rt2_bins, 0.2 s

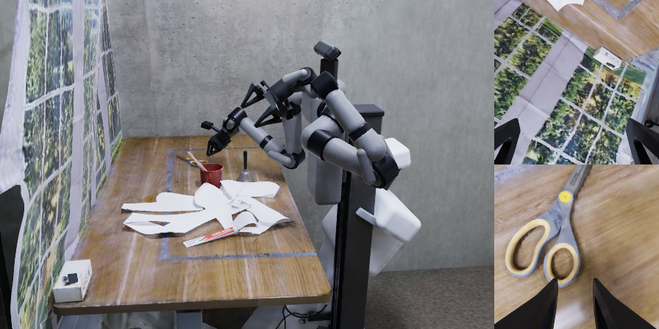R 370 -485 51, 55 -31 -78, -49 -87 0, 30. L 281 250 414, 79 0 -61, -33 85 -42, 89. Camera 469 1730 803, -11 -93 -34, -99 12 0

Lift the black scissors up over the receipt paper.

0 131 127 125 128 128 128 183 128 128 128 128 128 128 3
